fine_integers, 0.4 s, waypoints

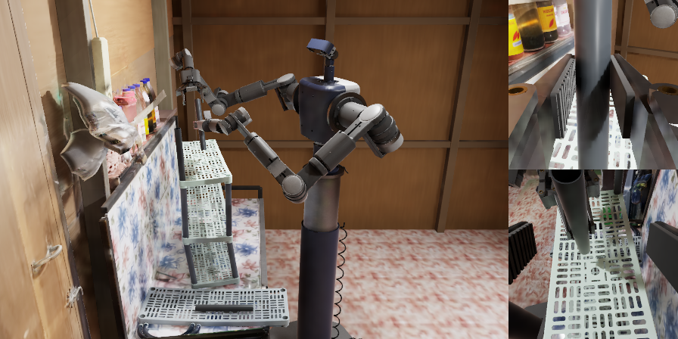R 534 -225 705, 12 84 -52, 98 -19 -9, 73. L 527 -133 630, 4 -98 -19, -100 -4 -1, 23. Camera 943 1676 1097, -32 -88 -34, -94 34 0
53431,-22496,70456,-17931,-13990,-9169,7281,52670,-13330,63013,13768,-13318,11438,2303

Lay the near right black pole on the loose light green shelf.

54828,-14537,67402,-19784,-15555,-7352,7476,52790,1648,63032,13808,-13268,11487,0
